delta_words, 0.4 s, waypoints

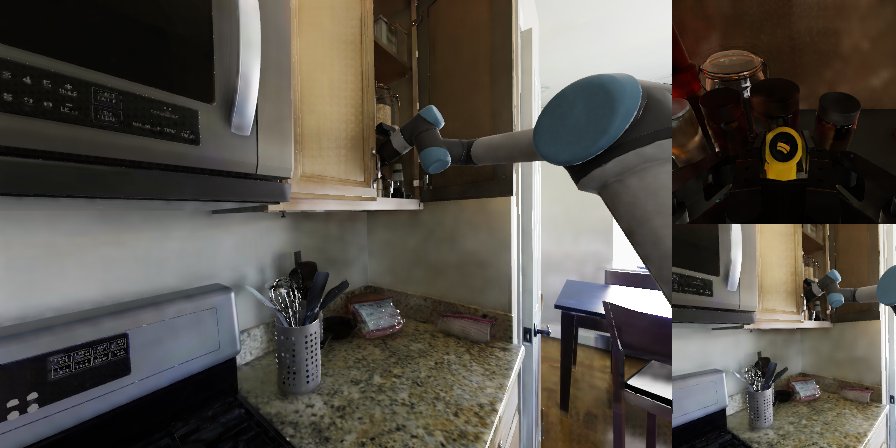R 106 -165 940, -66 41 63, 69 0 72, 29. Camera 460, 0 3 100, 100 3 0

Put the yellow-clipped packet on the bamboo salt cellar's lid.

R right 1 down 1 near 1 tipaway 0 open 19
